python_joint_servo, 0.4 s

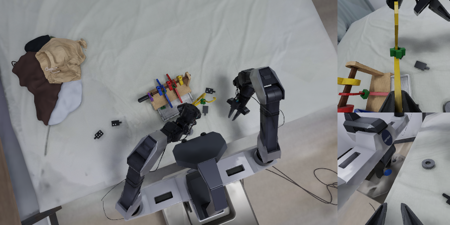R joints -6 120 -66 58 29 -123, 202 -274 143, -54 52 -66, 84 40 -37, 20. L joints -59 122 -78 -4 21 43, 310 -79 193, 44 -43 -79, -89 -14 -42, 9. Camera 173 82 1302, 14 -5 -99, -34 -94 0
right.servo_j([-0.100, 2.098, -1.143, 1.014, 0.505, -2.144])
right.gripper.move(0.020)
left.servo_j([-1.027, 2.134, -1.358, -0.075, 0.366, 0.745])
left.gripper.move(0.009)

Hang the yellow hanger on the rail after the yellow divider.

right.servo_j([-0.101, 2.097, -1.144, 1.014, 0.504, -2.145])
right.gripper.move(0.021)
left.servo_j([-1.132, 2.221, -1.427, -0.041, 0.732, 0.155])
left.gripper.move(0.000)
